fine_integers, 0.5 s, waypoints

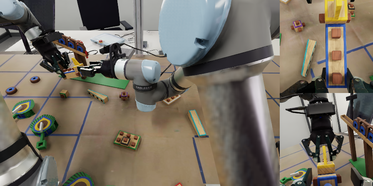R 495 208 233, 40 90 -19, 88 -43 -20, 67. L 524 317 175, -33 -52 -79, -91 39 13, 32. Camera -67 -31 587, 74 2 -67, 2 -100 -1
49479,20752,23322,-17356,-8901,-12582,6719,52375,31715,17461,14295,-20612,3370,3205

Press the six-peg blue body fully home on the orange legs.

48276,13294,28784,-20096,-6377,-10882,6764,52392,31722,17462,14291,-20613,3370,3
